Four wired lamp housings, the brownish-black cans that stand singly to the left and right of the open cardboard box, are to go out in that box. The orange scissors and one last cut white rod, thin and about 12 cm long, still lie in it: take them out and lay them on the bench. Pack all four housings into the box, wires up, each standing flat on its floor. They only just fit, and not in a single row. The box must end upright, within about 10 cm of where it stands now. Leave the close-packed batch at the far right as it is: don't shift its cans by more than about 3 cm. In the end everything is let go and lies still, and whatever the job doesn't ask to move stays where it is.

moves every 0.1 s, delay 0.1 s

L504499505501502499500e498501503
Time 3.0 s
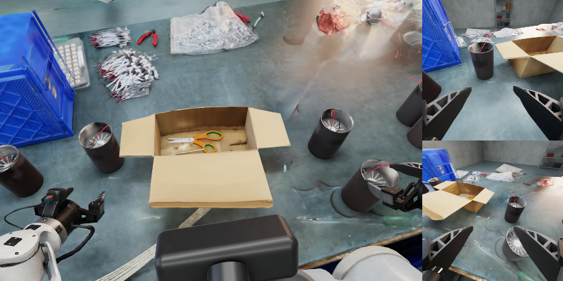C555 R591649331459559569587502550083e592647224 L415677336511556582599500487083e442667218

L517495517503506498500e492504512
L534489533505513497500e485507524
L549482544507519496500e478509536
L560478549508523497500e472507545
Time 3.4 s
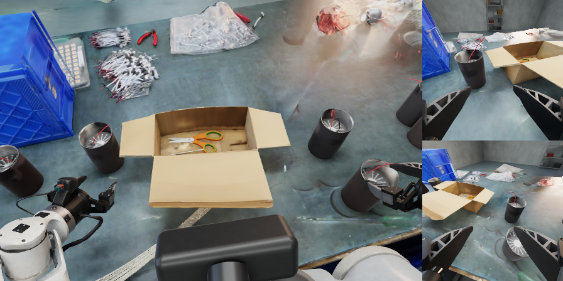C555 R591649331459559569587502550083e592647224 L427673347527550582595498470083e436668227

L567477548508526499500e468503551
L570478542506529501500e465497556
L565482534504529504500e464489559
L555489527502526508500e464482556
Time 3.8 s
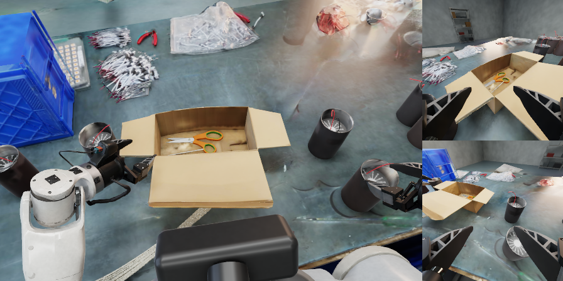C555 R591649331459559569587502550083e592647224 L456664365558543569575503434083e423667248

L542496521500523510500e465475552
L526502516498520512500e468471546
L510507513497515513500e471469538
L499509511497511512500e475469529
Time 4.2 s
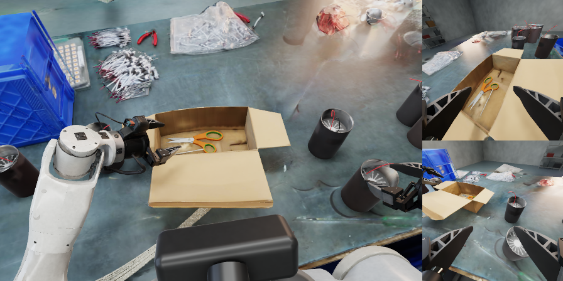C555 R591649331459559569587502550083e592647224 L469664371568555549552512415083e410657267

L490509509497507510500e480473521
L488507507497504508500e486479514
L491504504498502505500e492487508
L496501502e497495503
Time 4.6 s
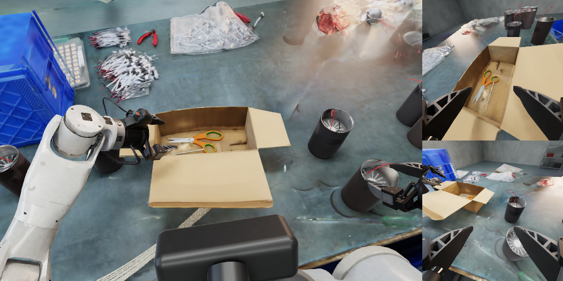C555 R591649331459559569587502550083e592647224 L465667374564564542544514411083e403649274

hold
hold
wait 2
L503501500e501499502
L510503501497502500500e503497510
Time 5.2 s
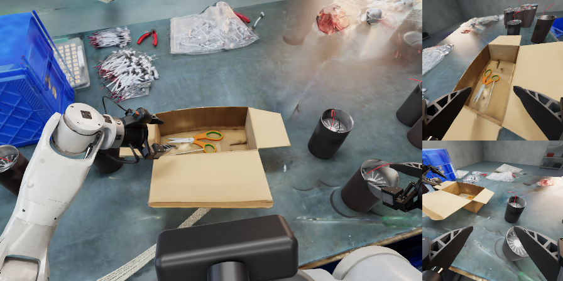C555 R591649331459559569587502550083e592647224 L465667374564564541544514411083e403647276

L520505503493505501500e507493522
L530506505491507502500e512488532
L534507505490508504500e514483537
L534507504488508507500e517476542
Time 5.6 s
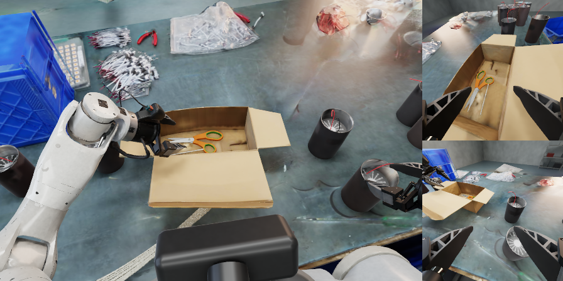C555 R591649331459559569587502550083e592647224 L477670375566571527534504406083e407642287

L530505505488507510500e519468544
L522502507488506513500e521460544
L511498511489504517500e523454541
L499492515492501519500e524450536
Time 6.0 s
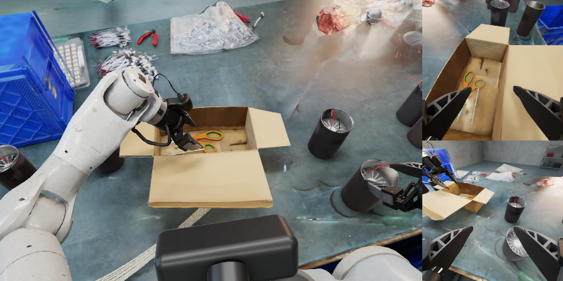C555 R591649331459559569587502550083e592647224 L486671377553585507526492404083e415627303

L488487518495498520500e523449528
L479481521497495520500e522450521
L476475522499493519500e521453515
L475474520501492516500e517460509
